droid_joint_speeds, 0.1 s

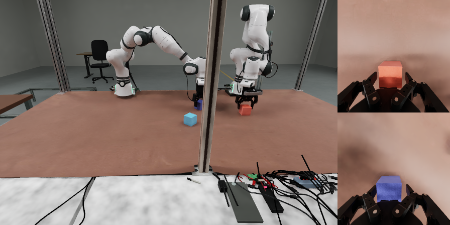R joints 50 48 17 -88 -17 133 33, 299 106 26, 0 -1 -100, 65 -76 1, 89. L joints -8 11 -8 -153 7 163 -23, 399 413 34, 0 0 -100, 1 -100 0, 89. Camera 1584 -143 537, -91 1 -40, 1 100 0

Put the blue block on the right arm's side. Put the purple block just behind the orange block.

[-0.02, 0.00, 0.01, -0.02, -0.01, 0.01, 0.00, 0.00, 0.00, 0.00, 0.00, 0.00, 0.00, 0.00, 0.00, 0.00]
